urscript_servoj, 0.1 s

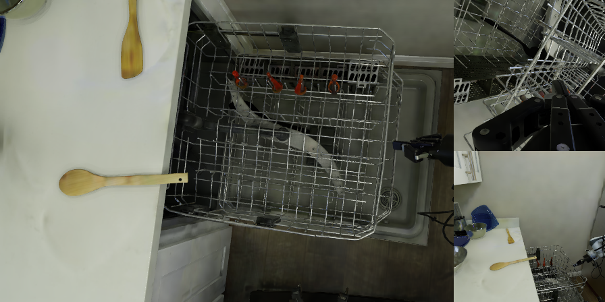R joints -58 75 33 -86 18 126 -76, 571 -134 -278, 15 79 -59, -44 59 68, 0. Camera 455 0 856, 8 25 -96, 3 -97 -25
servoj([-1.0126, 1.3139, 0.5712, -1.5021, 0.3196, 2.2034, -1.3248])
rq_move(255)

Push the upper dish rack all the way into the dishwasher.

servoj([-1.0121, 1.3225, 0.5720, -1.4923, 0.3143, 2.2021, -1.3235])
rq_move(254)
